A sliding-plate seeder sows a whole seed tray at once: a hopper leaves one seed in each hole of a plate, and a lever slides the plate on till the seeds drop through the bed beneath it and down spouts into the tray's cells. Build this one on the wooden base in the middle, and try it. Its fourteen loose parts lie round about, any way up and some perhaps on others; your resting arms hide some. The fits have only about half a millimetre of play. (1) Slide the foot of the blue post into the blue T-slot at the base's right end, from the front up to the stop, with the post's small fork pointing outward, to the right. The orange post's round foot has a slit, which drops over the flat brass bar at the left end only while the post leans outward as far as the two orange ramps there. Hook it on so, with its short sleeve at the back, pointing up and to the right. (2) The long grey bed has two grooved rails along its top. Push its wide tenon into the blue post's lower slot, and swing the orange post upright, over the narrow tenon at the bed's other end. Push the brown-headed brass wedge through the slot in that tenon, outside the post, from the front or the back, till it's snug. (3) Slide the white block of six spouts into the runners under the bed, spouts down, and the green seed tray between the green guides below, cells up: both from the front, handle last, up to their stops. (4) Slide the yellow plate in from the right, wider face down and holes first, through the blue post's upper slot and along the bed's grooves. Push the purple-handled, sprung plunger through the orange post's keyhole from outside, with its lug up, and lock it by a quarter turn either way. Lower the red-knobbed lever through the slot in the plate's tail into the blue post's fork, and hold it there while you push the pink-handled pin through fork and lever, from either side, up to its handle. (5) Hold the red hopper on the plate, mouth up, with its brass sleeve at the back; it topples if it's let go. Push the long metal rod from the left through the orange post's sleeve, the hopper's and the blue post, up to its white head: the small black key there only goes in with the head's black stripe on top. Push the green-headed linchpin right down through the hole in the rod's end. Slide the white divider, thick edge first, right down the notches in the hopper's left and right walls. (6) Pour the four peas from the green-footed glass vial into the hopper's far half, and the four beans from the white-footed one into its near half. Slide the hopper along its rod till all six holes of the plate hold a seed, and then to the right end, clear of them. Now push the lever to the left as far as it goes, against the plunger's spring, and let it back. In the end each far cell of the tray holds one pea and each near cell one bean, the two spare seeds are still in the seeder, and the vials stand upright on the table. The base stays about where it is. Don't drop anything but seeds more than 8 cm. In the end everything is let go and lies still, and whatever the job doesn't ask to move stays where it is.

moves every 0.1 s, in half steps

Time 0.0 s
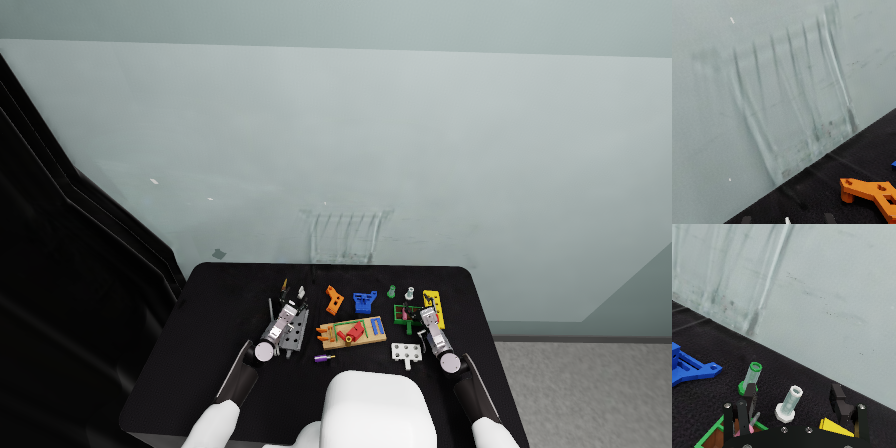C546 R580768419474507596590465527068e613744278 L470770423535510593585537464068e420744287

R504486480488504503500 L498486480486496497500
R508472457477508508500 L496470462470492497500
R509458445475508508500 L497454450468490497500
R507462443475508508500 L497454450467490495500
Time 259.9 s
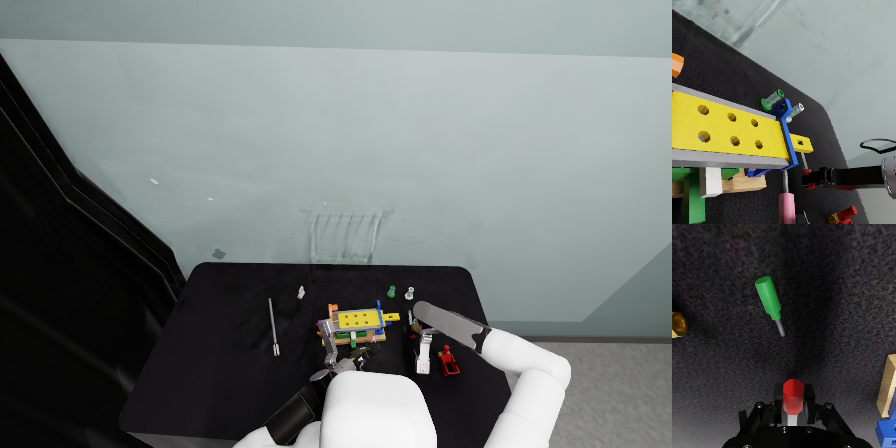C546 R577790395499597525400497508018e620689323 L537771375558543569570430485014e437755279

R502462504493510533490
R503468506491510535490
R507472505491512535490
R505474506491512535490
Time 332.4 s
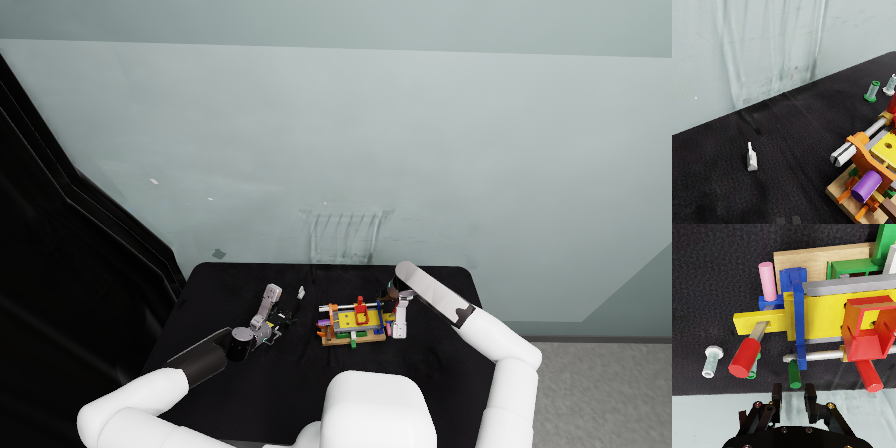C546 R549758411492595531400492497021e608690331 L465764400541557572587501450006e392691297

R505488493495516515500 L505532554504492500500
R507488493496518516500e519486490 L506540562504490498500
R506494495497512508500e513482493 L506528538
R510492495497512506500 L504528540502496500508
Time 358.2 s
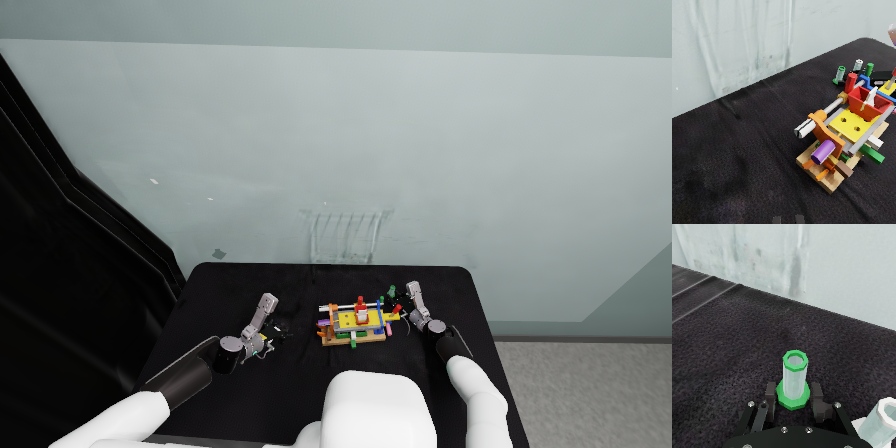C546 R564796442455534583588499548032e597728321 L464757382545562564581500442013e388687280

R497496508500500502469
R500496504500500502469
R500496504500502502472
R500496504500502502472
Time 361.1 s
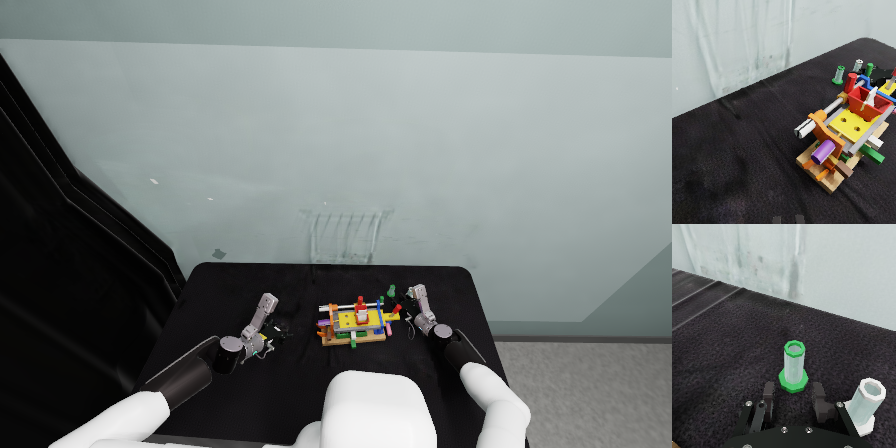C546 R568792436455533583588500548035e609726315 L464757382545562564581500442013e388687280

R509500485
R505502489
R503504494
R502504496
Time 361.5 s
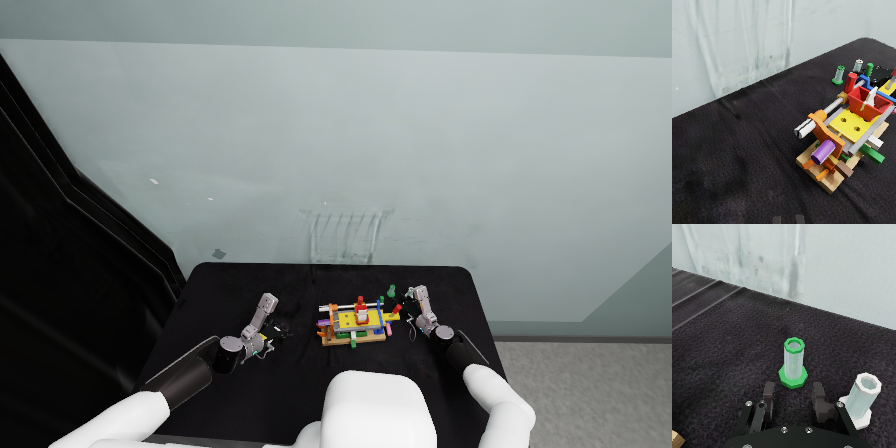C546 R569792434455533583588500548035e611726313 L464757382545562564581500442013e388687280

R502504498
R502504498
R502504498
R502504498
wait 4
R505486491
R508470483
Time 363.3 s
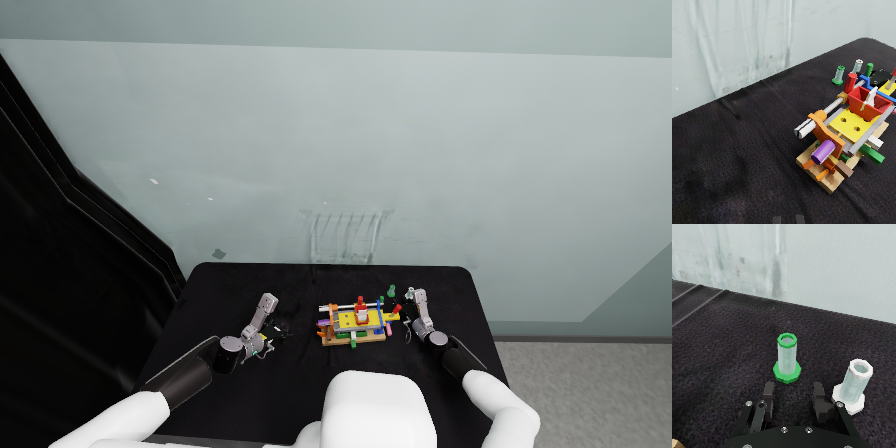C546 R570792433466532589594500535035e613727311 L464757382545562564581500442013e388687280

R489496513
R485496515
R487496515
R489496511
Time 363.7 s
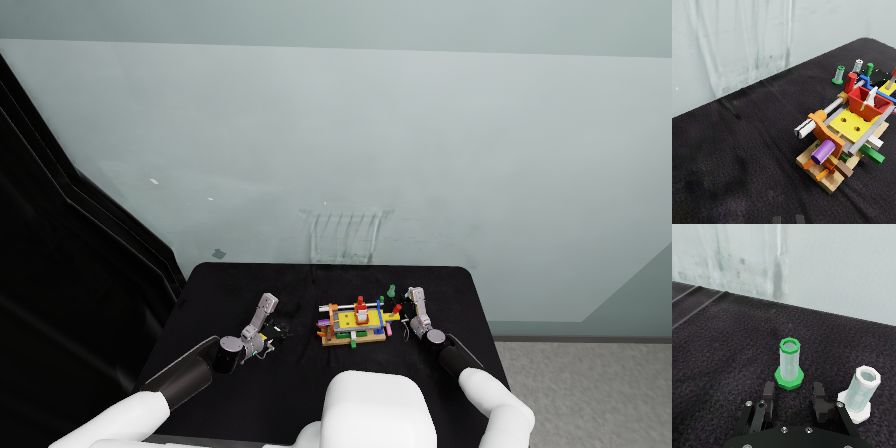C546 R568792435466532589593500535035e611727312 L464757382545562564581500442013e388687280

R493494507
R496494504
R498494504
R498494504
R498496504
R496496502
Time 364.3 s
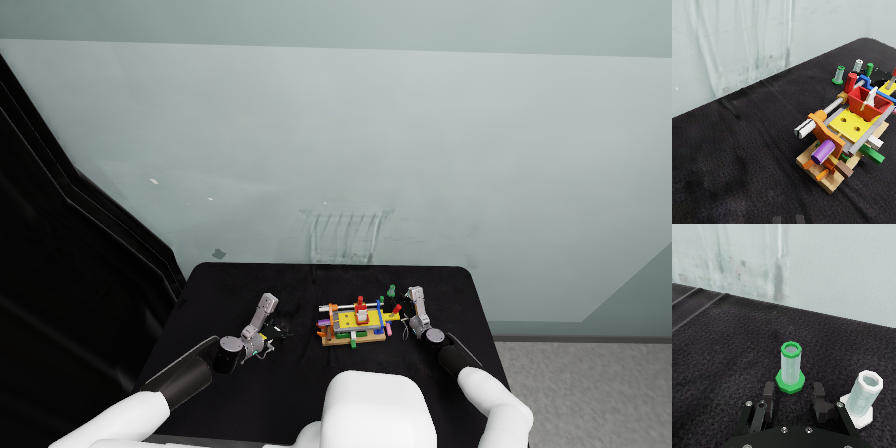C546 R567792436466532589593500536035e610727313 L464757382545562564581500442013e388687280

hold
hold
hold
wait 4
R495506515
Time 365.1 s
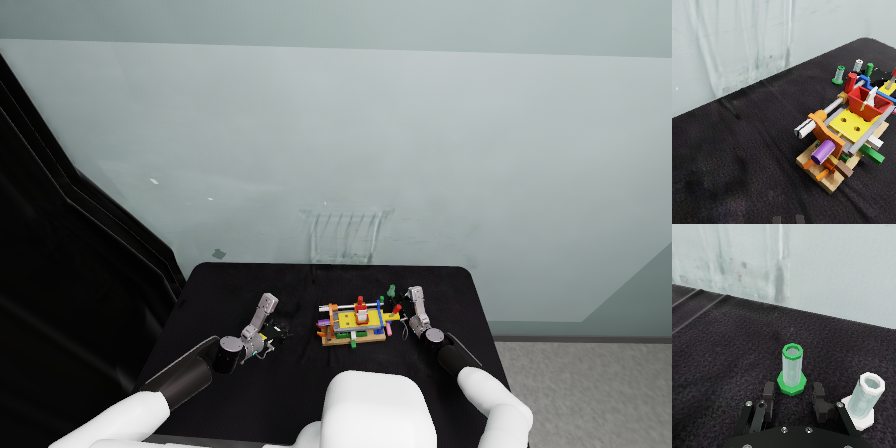C546 R567791436466531589593500536035e609728313 L464757382545562564581500442013e388687280

R490510525
R489508529
R492506525
R496504520
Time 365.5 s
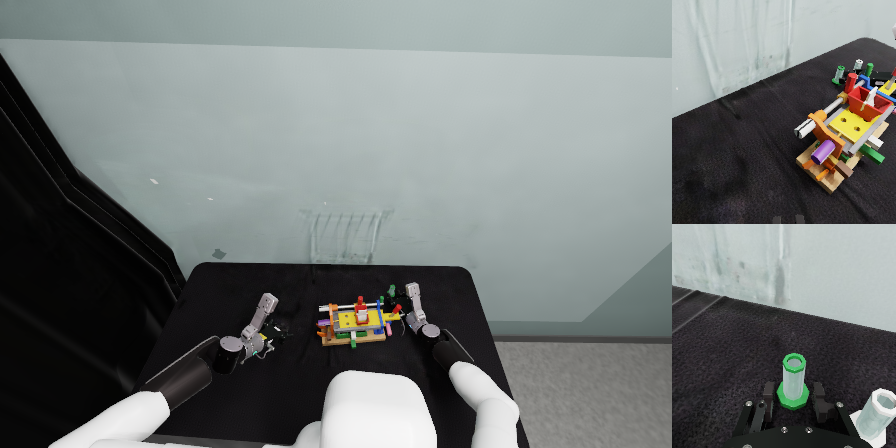C546 R565793441466531589593500536035e603729317 L464757382545562564581500442013e388687280

R496504516
R497504514
R499502508
R499502508
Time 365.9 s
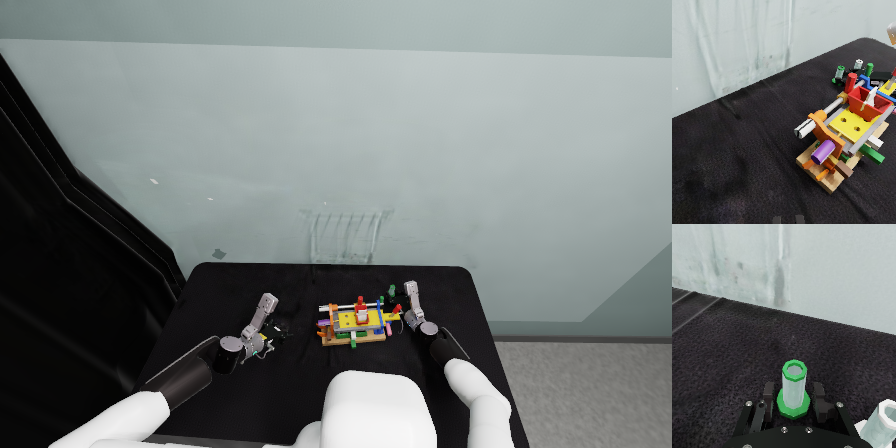C546 R564794443466531589593500536035e599729319 L464757382545562564581500442013e388687280

R497504512
R497502512
R499500506500500500465
R502500502500500500465
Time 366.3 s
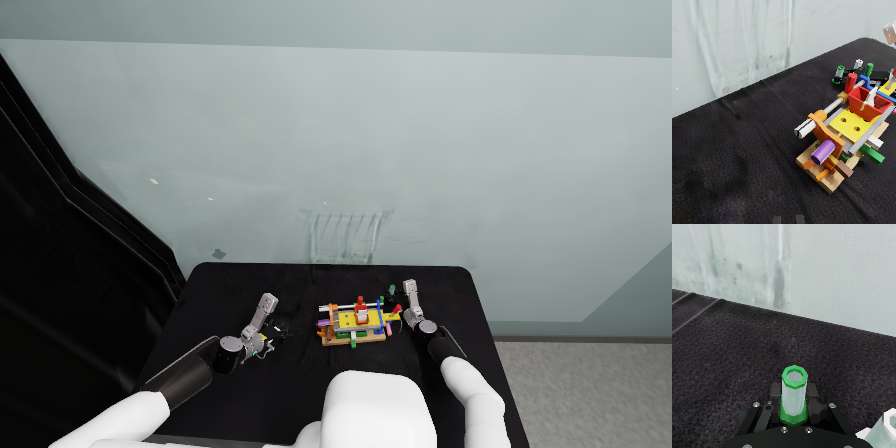C546 R563794445466531589593500536023e596729320 L464757382545562564581500442013e388687280

R502500500500500500477
R502500500500500500480
R502500500500500500480
R502500500500500500480
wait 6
R500476500
R500452500
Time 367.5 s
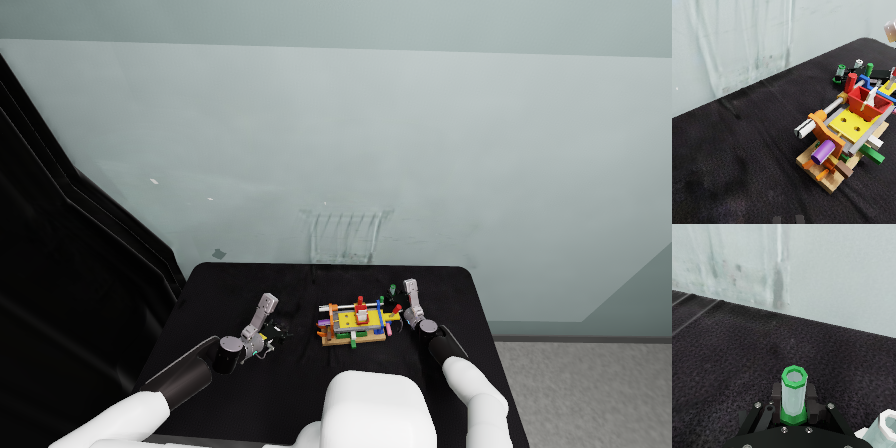C546 R564792445466532589594500535021e599728320 L464757382545562564581500442013e388687280

R498428502501494494490
R496418500501490486490
R498404502502484478490
R496394500503478472490
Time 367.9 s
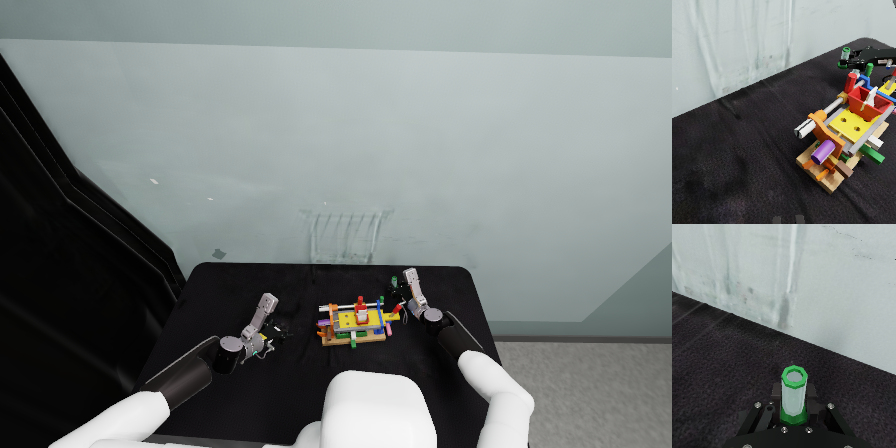C546 R564777444463537585590489543021e611719319 L464757382545562564581500442013e388687280

R498388502503476470490
R498386504503476470490
R492390497503478468490
R485392485503478468490
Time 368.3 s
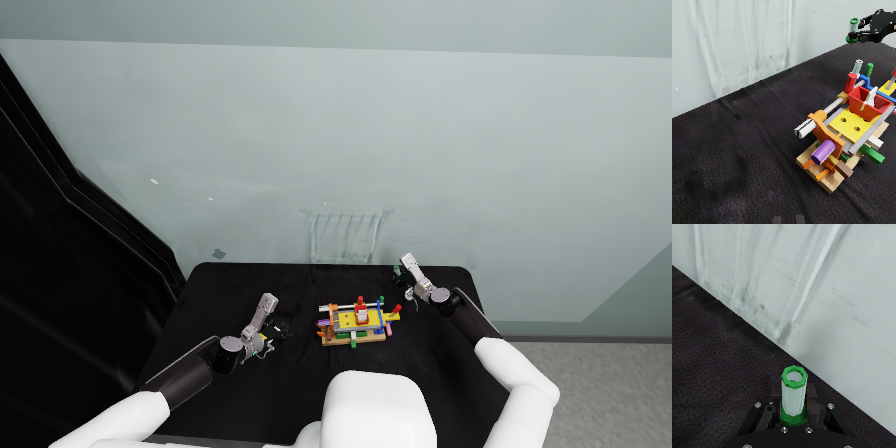C546 R563757443459546579577470557021e619706319 L464757382545562564581500442013e388687280

R467422467501480472490e527458489
R462448455502482476490e523474486
R457472452500484482490
R459484450502484482490
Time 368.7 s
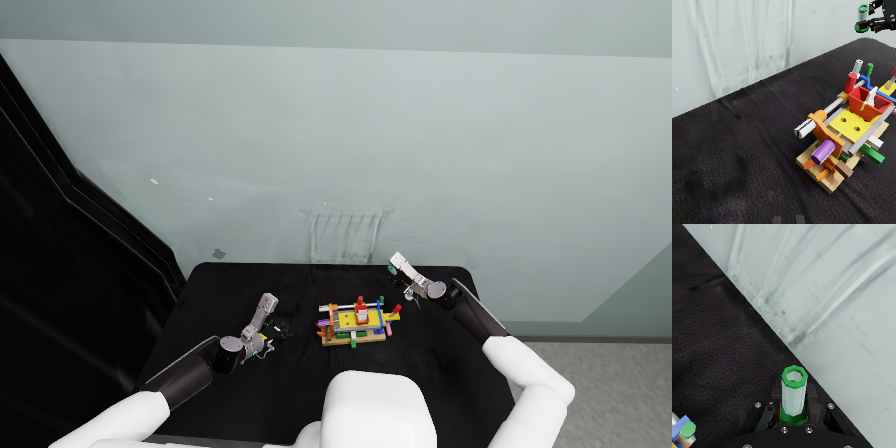C546 R556748435458552574563458565021e624699317 L464757382545562564581500442013e388687280

R455494444502484478490
R455500446500484480490
R455496448500484480490
R457498444500484478490
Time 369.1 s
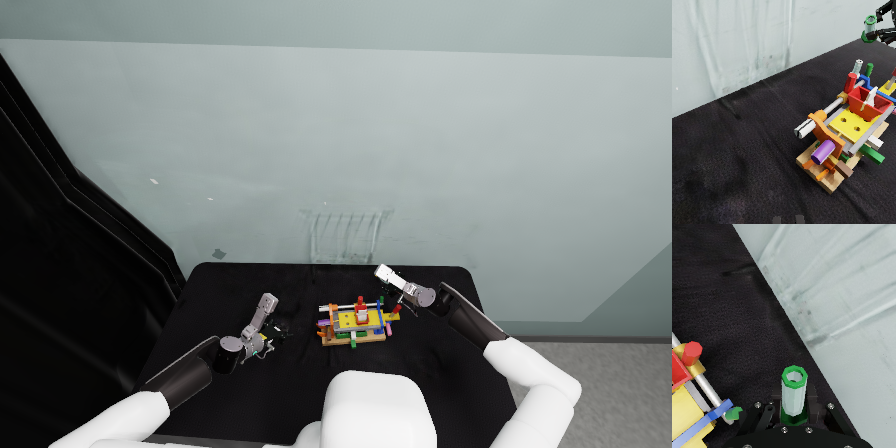C546 R548748424459559570549450571021e625696317 L464757382545562564582500442013e388687280

R455496446500484480490
R455508448502484480490
R457518446502484478490
R457522450500484480490
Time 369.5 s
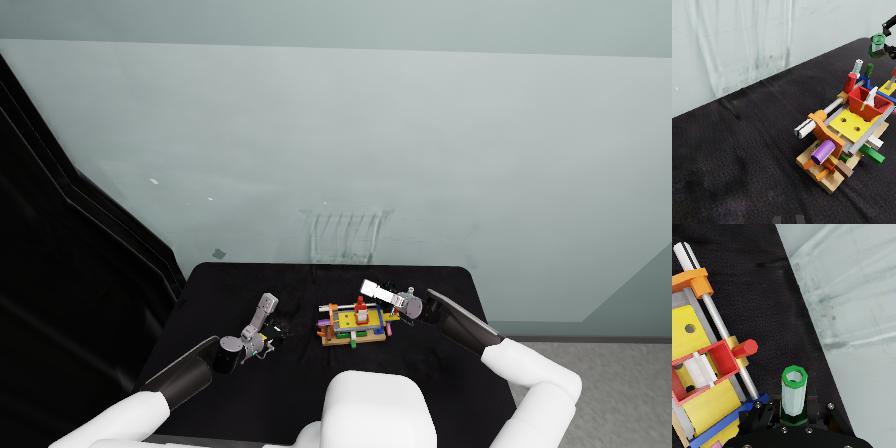C546 R540750414461565566533443575021e625693317 L464757382545562564582500442013e388687280

R471532471500486482490
R487542489500488484490
R495546494499490486490
R498534498499492488490
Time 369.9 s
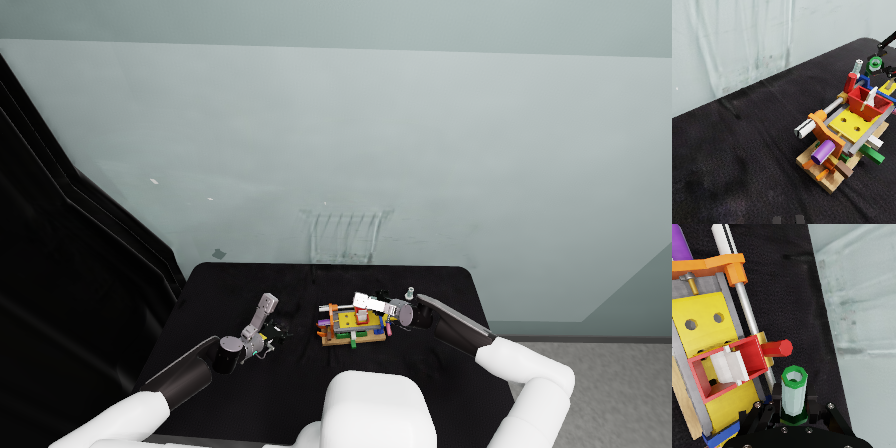C546 R538758411463569563521440578021e623693320 L464757382545562564582500442013e388687280

R496526500499496494490
R496520502e494516503
R498520500
R498520498
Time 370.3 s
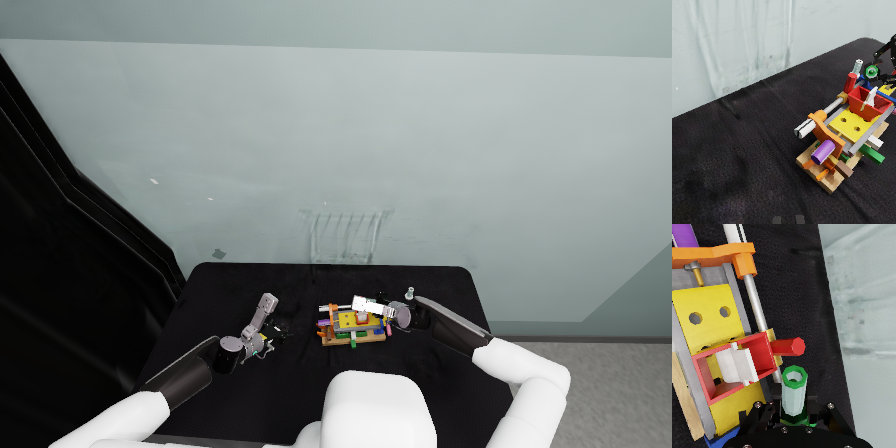C546 R538762411464570562519440578021e622695320 L464757382545562564582500442013e388687280

R496514498
R498514500
R496516500
R498514500
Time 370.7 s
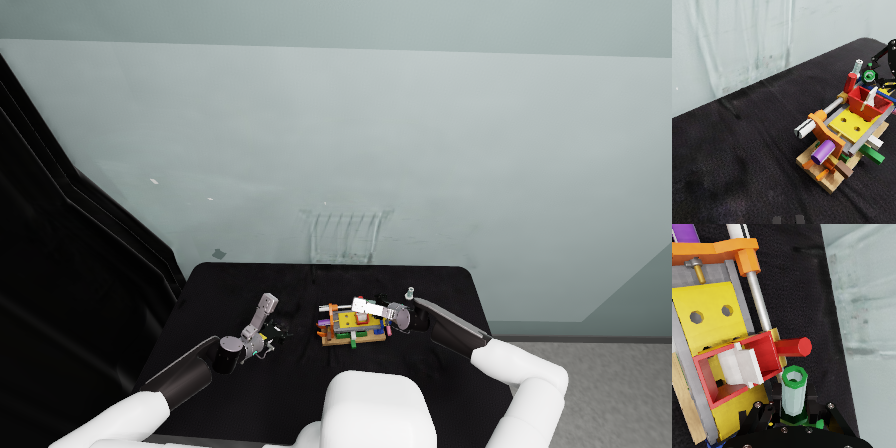C546 R538764411464569562519440578021e621696321 L464757382545562564582500442013e388687280

R498508498
R498504498
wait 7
R500500500507498485490
R502500502512498473490
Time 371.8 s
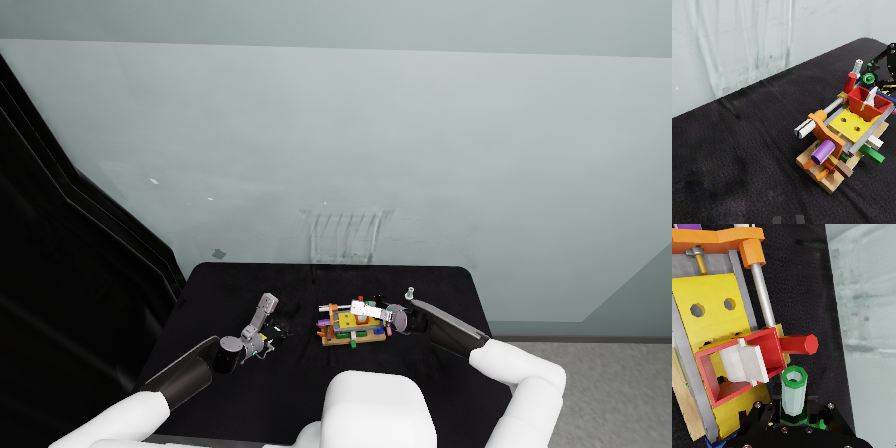C546 R539766411469570564515437576021e620696322 L464757382545562564582500442013e388687280

R496494500513496469490
R498492502515498466490
R498492500515498464490
R496492498515498464490
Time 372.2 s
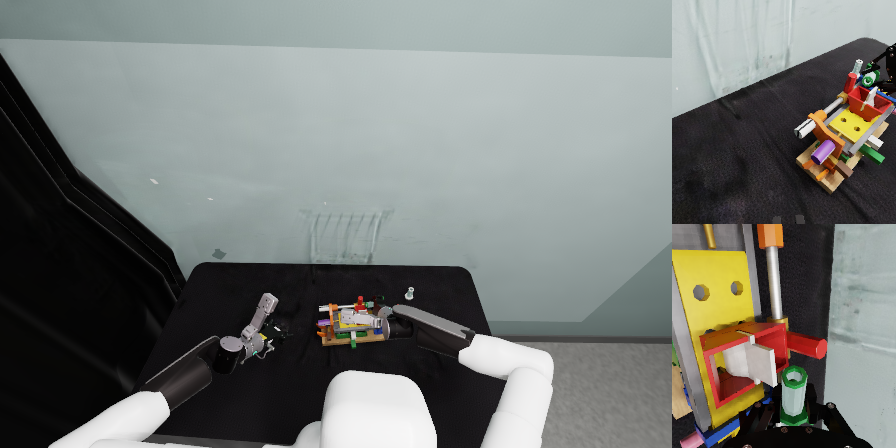C546 R539765411483569570499429570021e615693326 L464757382545562564582500442013e388687280

R496492500513498469490
R494492501512498473490
R496494500510498477490
R496496500508498479490
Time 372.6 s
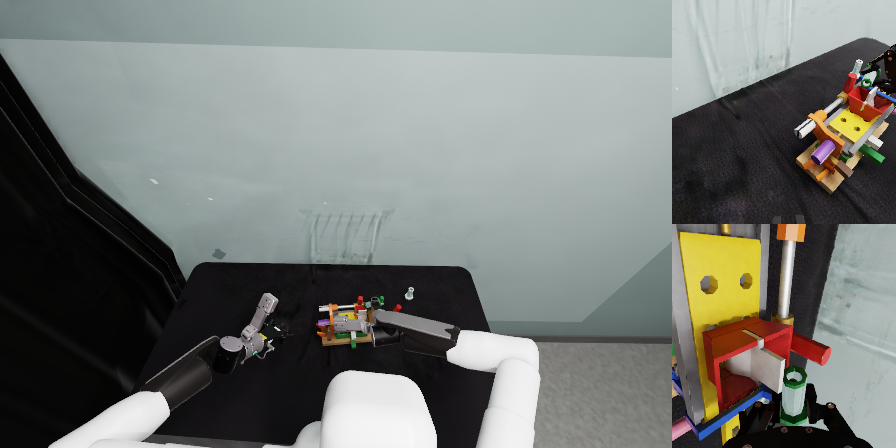C546 R539764411497565576483425564021e608690331 L464757382545562564582500442013e388687280

R498496500506500483490
R498494502507500485490
R502496502505500485490
R502498502505500485490
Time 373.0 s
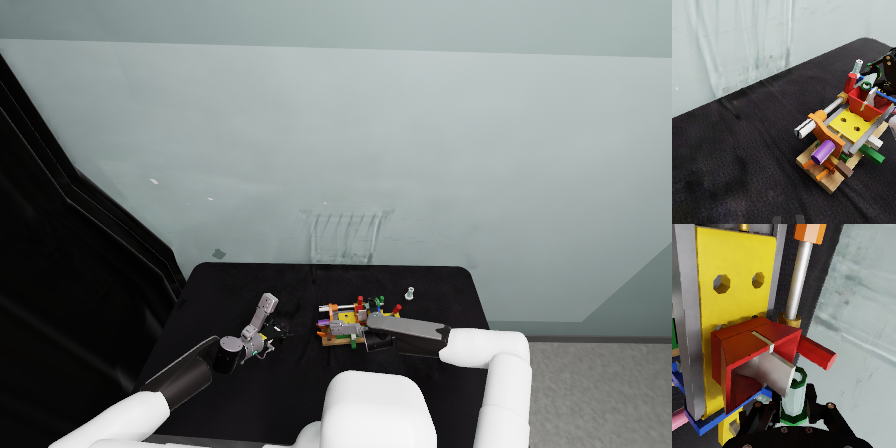C546 R538764411504562578474425561021e603688334 L464757382545562564582500442013e388687280

R500494504507500485490
R500494504507500487490
R500492502507500487490
R502494502507500485490e444436519
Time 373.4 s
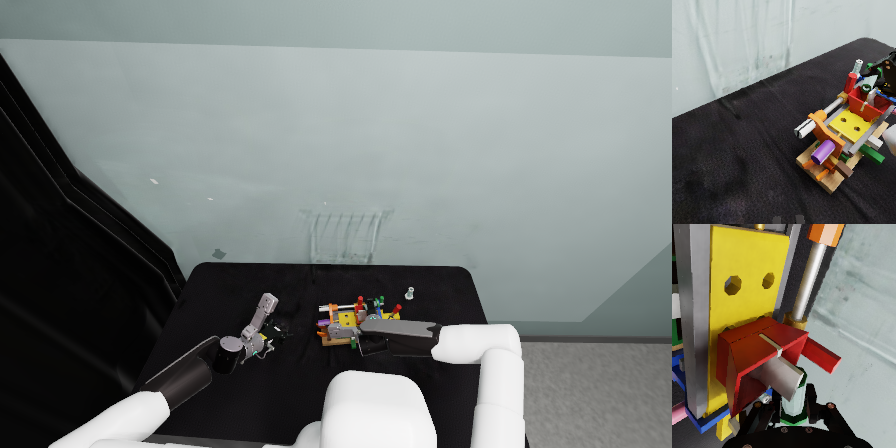C546 R538765410509559580468425558021e596684336 L464757382545562564582500442013e388687280

R501486508508498481490
R501484508508498479490
R501484506512500477490e411440510
R499482506513500473490
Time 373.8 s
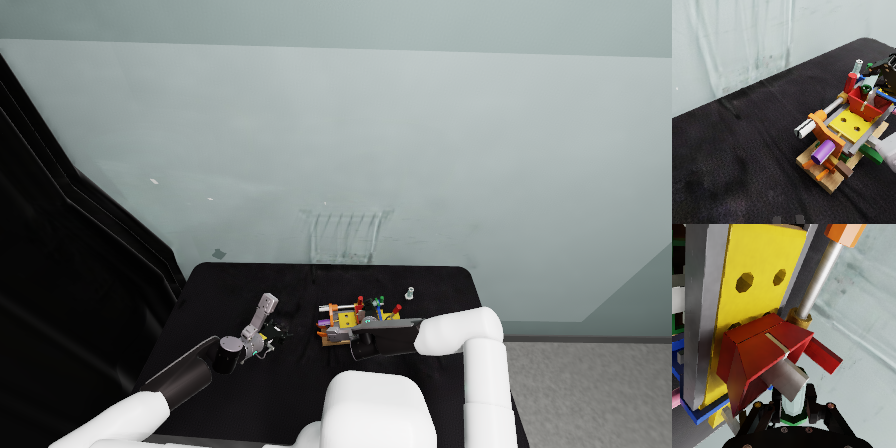C546 R538763410517553583458428555021e581673339 L464757382545562564582500442013e388687280

R495480507513498469490
R495480507513498471490
R495484507510496481490
R499490506505498493490
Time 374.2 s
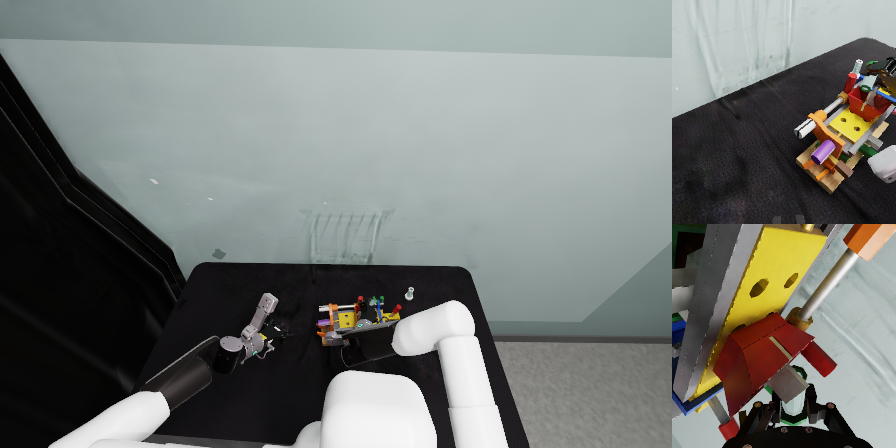C546 R537762410523544587446432549021e566667338 L464757382545562564582500442013e388687280

R507498505495502515490
R507504505489502529490
R511502507487502535490
R511504505487502535490e586500498
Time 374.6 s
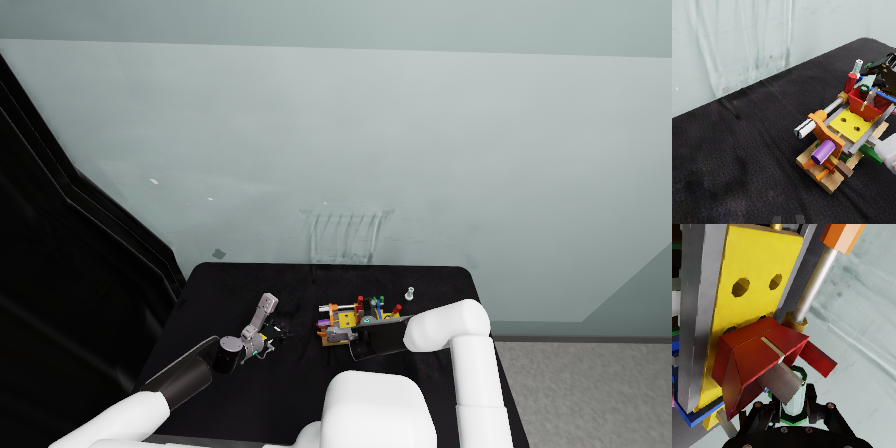C546 R537763411513554583460426554021e574665337 L464757382545562564582500442013e388687280

R510502503487504535490e592508495
R510508499483504538490
R506506499485502538490
R509498505487504535490
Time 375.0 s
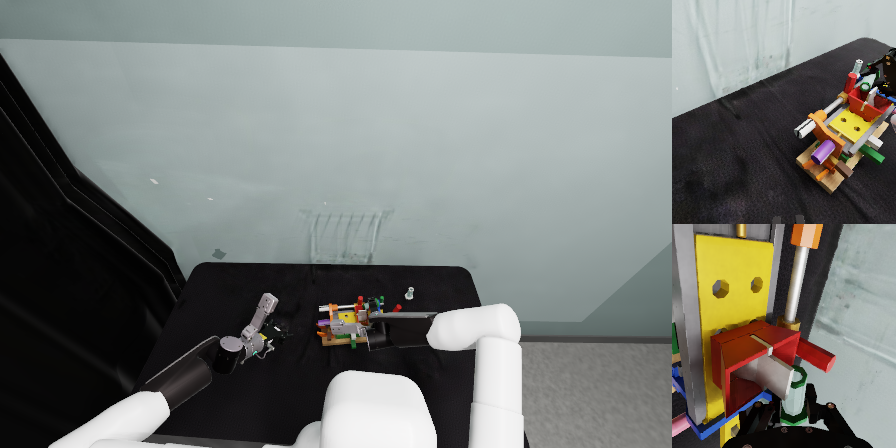C546 R538765411500563577477425562021e588665336 L464757382545562564582500442013e388687280

R506496503485504536490e581520480
R504496504487502535490e584528478
R506504501485504538490
R506506497483502538490
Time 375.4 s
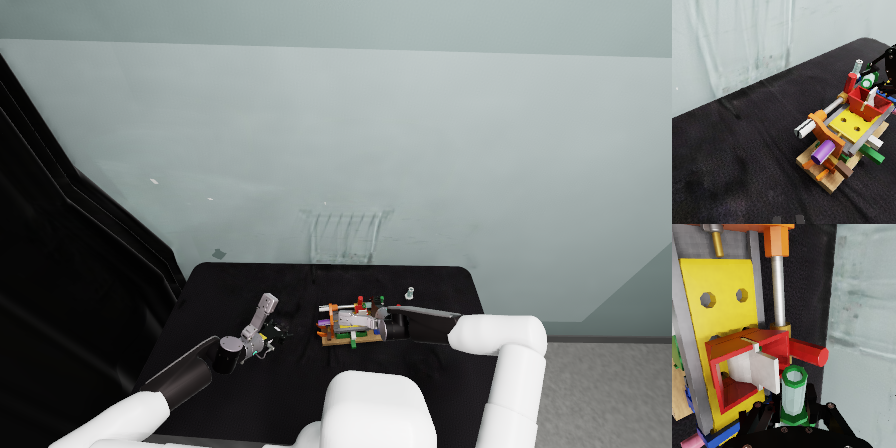C546 R537765411481570569499429571021e603669332 L464757382545562564582500442013e388687280

R506498503492502521490
R511496507499504506490e519514492
Re508512497
R504500502
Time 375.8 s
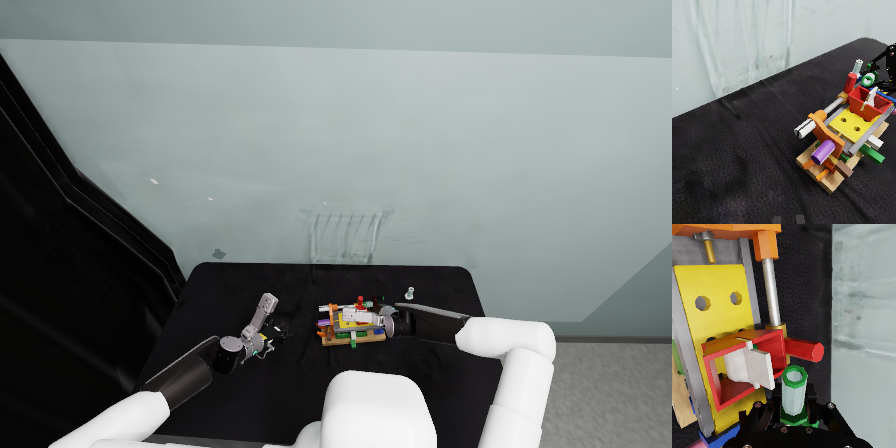C546 R538765411477570568504431572021e607671330 L464757382545562564582500442013e388687280

R504500502
R504498502
R502498502
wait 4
R504476502
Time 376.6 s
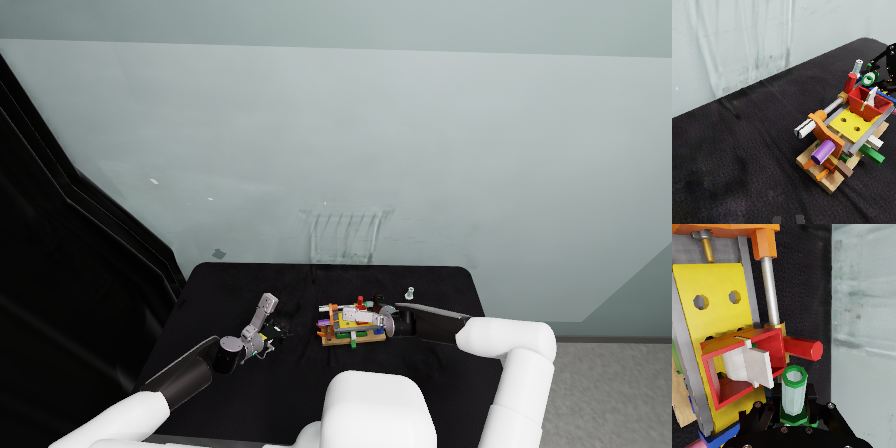C546 R538765411478570568504431573021e608671330 L464757382545562564582500442013e388687280

R508452503
R523422514503508514490
R538408519504518526490
R559412525505524530490e573504447
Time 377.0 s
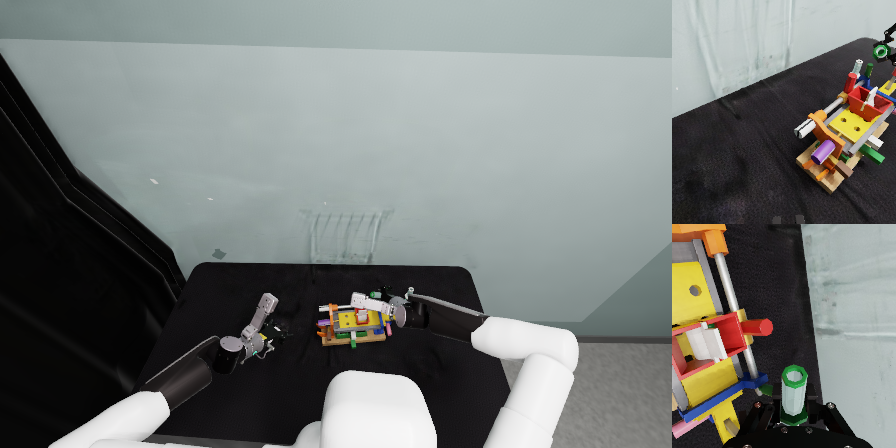C546 R544750414476567570518432571021e615667324 L464757382545562564582500442013e388687280

R561416526505522532490e569512445
R567444524505520528490
R564464522504516524490
R558476521502514520490
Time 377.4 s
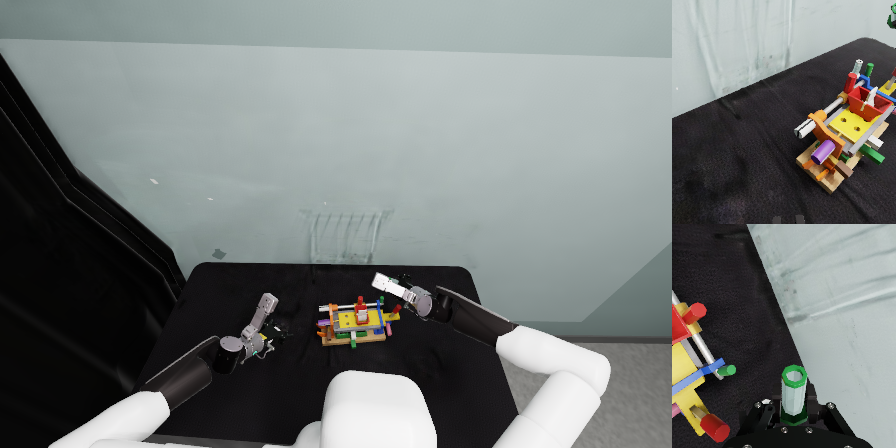C546 R557740419474560576539435565021e626669315 L464757382545562564582500442013e388687280

R565488524502516520490
R567494526502516522490
R567500524502516520490
R567500524502514520490
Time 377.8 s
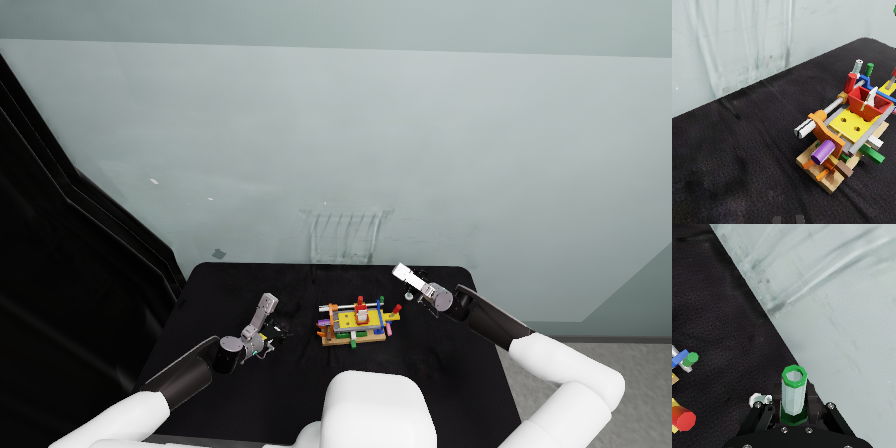C546 R569738424473555579555441559021e630673310 L464757382545562564582500442013e388687280

R567502526502514522490e522530478
R569502524502516520490e518530480
R566512522502516520490
R565516524502516522490
